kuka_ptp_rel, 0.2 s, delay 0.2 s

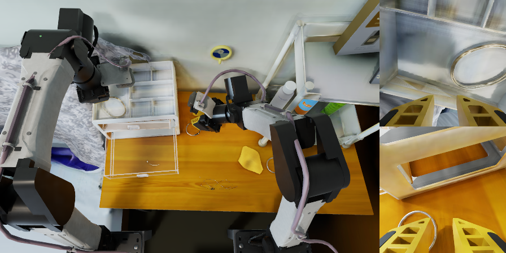R joints 13 115 60 -8 -43 -52, 378 -26 29, 18 74 -65, 97 -25 -2, 21. L joints -2 106 103 -75 -3 73, 391 229 194, 21 5 -98, -94 -26 -21, 21. Camera 65 -4 776, 35 0 -94, -1 -100 0

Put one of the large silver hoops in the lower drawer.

R: PTP_REL {A1 0.02, A2 -0.03, A3 -0.01, A4 0.05, A5 0.02, A6 0.28}
R: GRIP(21.6)
L: PTP_REL {A1 -0.03, A2 -0.38, A3 -0.64, A4 0.49, A5 0.02, A6 -0.18}
L: GRIP(20.7)
